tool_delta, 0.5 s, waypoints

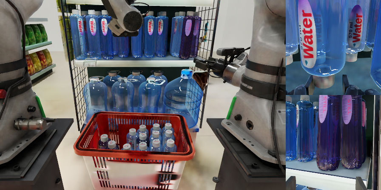R 288 177 873, -42 -10 90, 91 0 42, 89. L -115 -39 1009, -23 -13 96, -97 2 -23, 46. Camera 735, 0 39 92, 100 -1 0

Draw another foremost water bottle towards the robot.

R500500500500500500499 L510495506500501503460
